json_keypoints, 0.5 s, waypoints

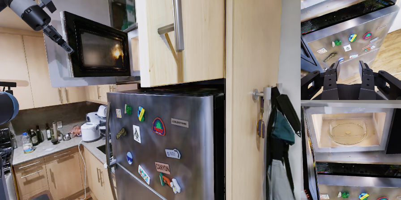R 310 19 139, 62 -18 -76, -40 -91 -11, 36. Camera 102 -634 -3, 69 71 -13, 71 -70 -6
{"arm": {"points": [235.3, 40.6, 230.3, 321.0, 44.2, 141.8, 298.4, -7.1, 135.8]}}

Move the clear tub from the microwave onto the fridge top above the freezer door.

{"arm": {"points": [385.9, -19.2, 292.2, 485.6, -21.9, 219.8, 459.4, -70.2, 207.4]}}
